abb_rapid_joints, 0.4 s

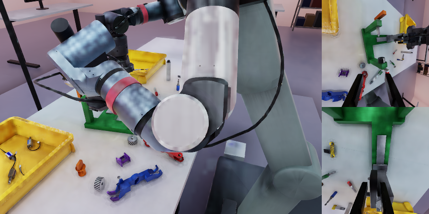R joints -83 -30 61 -69 -65 83 -134, 413 -48 123, 0 0 -100, 98 19 0, 24. L joints -7 44 15 -129 74 84 61, 285 216 207, 26 -55 -79, 1 -82 58, 45. Camera -87 676 538, 33 -77 -54, -92 -39 -1
T_ROB_R: MoveAbsJ [-83.0,-29.6,61.0,-68.8,-65.4,83.5,-134.0], vmax, fine, tool0;
T_ROB_R: g_MoveTo 23.7;
T_ROB_L: MoveAbsJ [-7.1,43.7,15.3,-128.6,74.3,84.2,61.1], vmax, fine, tool0;
T_ROB_L: g_MoveTo 45.4;

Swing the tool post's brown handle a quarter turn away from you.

T_ROB_R: MoveAbsJ [-84.4,-32.3,58.9,-74.6,-66.4,87.4,-124.8], vmax, fine, tool0;
T_ROB_R: g_MoveTo 23.6;
